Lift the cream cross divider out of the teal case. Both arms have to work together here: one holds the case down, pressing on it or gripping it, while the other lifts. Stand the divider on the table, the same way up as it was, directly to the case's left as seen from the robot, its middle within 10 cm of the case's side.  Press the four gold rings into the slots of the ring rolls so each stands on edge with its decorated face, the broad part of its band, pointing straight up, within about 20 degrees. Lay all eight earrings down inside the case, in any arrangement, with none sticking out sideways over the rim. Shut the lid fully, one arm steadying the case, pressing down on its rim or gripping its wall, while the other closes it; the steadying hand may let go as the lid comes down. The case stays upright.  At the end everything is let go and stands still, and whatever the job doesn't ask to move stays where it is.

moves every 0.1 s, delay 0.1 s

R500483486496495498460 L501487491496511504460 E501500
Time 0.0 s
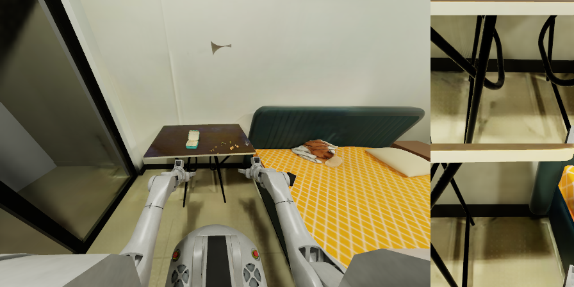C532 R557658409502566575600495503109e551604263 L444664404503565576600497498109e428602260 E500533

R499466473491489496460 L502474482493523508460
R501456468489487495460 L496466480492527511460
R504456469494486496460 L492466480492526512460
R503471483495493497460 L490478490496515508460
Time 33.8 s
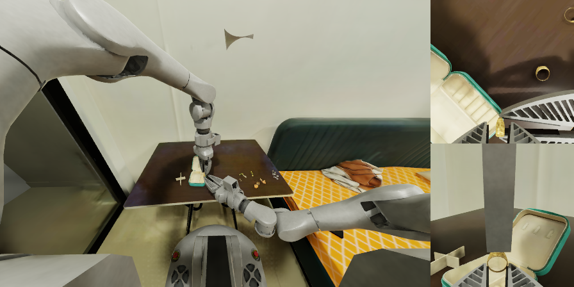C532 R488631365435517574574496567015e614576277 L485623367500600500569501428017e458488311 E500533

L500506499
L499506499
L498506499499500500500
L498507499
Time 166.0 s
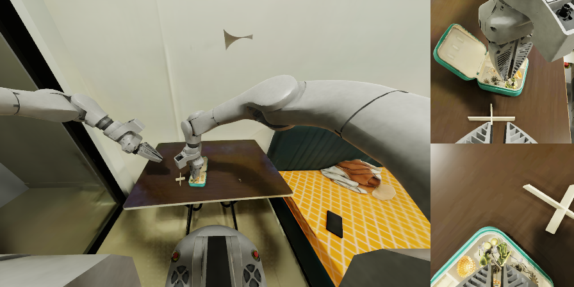C532 R470641372494599512430488571007e543528321 L430602368560579512520499402010e388498279 E500533

hold
hold
hold
hold
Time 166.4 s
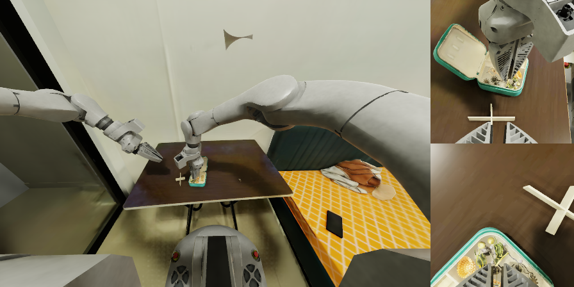C532 R470641372494599512430488571007e543528321 L430602368560579512520499402010e388498279 E500533

hold
hold
R500500500500500500514
R500500500500500500505
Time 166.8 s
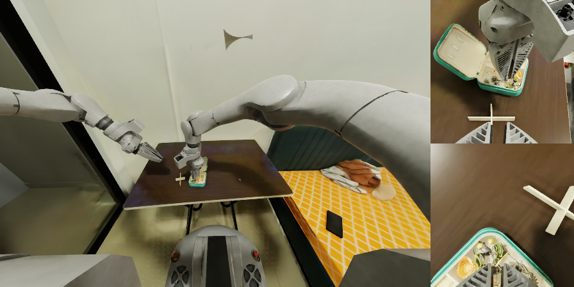C532 R470641372494599512430488571011e543528321 L430602368560579512520499402010e388498279 E500533

hold
hold
hold
hold
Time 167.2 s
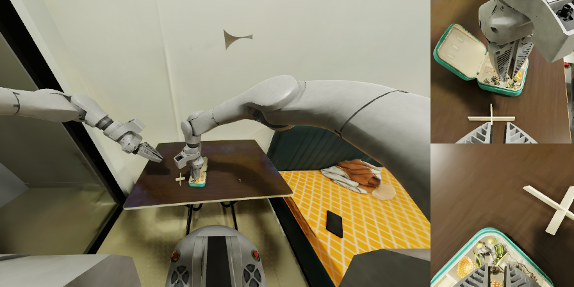C532 R470640371494599511430488571012e544526321 L430602368560579512520499402010e388498279 E500533

hold
R501488499
R502476498
R524481503500488498500
R546493507499475497500
R557499506497469496500
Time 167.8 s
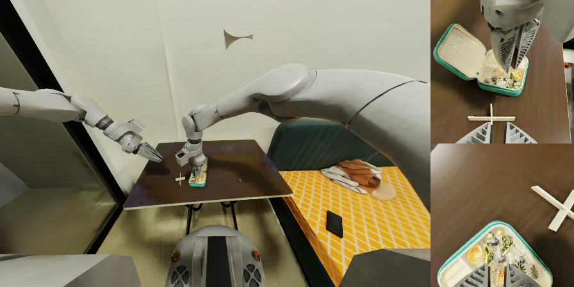C532 R478636372495599510418490557012e549523322 L430602368560579512520499402010e388498279 E500533

R556498505497469496500
R555498506498469496500
R556498506498469497500
R554498506498470499500
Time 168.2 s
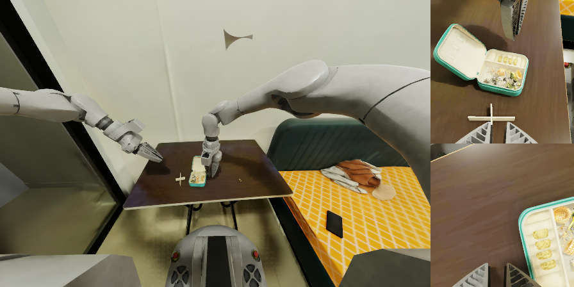C532 R503635374497600504400497509012e562521323 L430602368560579512520499402010e388498279 E500533

R554499505499470499500
R555500504499470500500
R555500503499470500500
R550501502499474500500
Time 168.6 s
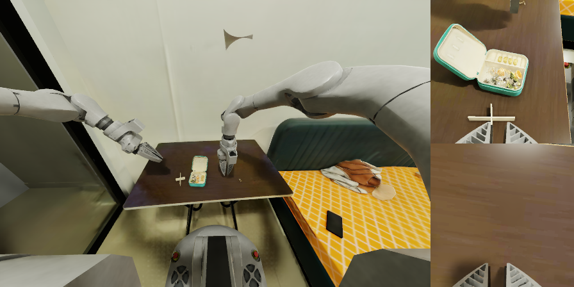C532 R525635377498600504407499465012e570522323 L430602368560579512520499402010e388498279 E500533

R544504499498478501500
R531510496497488501500
R519513495498497501500
R508508498
